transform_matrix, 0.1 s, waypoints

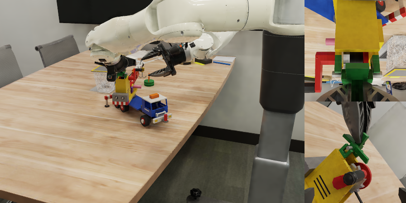R 491 -61 192, 75 61 -26, 59 -43 68, 70. L 567 32 203, 22 -80 -57, 97 25 2, 9. Camera 47 1043 529, 33 -86 -38, -93 -36 -1
right matrix: -0.305 0.589 0.749 0.491 0.664 -0.433 0.610 -0.061 0.683 0.683 -0.259 0.192; gripper: 0.070
left matrix: -0.122 0.969 0.215 0.567 0.552 0.246 -0.796 0.032 -0.825 0.022 -0.565 0.203; gripper: 0.009

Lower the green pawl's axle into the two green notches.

right matrix: -0.304 0.589 0.749 0.492 0.663 -0.434 0.610 -0.061 0.684 0.682 -0.259 0.192
left matrix: -0.137 0.970 0.200 0.563 0.560 0.242 -0.792 0.032 -0.817 0.004 -0.576 0.196; gripper: 0.000
